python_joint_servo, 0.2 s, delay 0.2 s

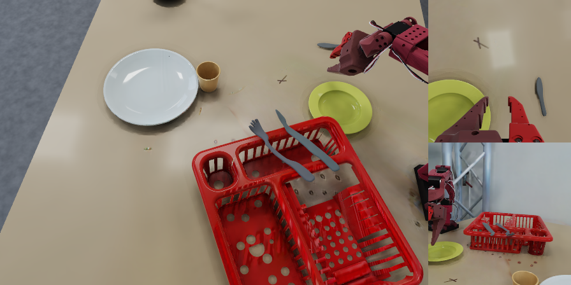R joints 49 15 -2 49 -45, 179 -236 73, 27 -37 -89, -18 -93 33, 23. Camera 380 212 568, 3 -45 -89, -100 -7 0
arm.servo_j([0.859, 0.266, -0.039, 0.855, -0.787])
arm.gripper.move(0.023)

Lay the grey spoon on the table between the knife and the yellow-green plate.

arm.servo_j([0.652, 0.108, 0.036, 1.063, -1.191])
arm.gripper.move(0.025)
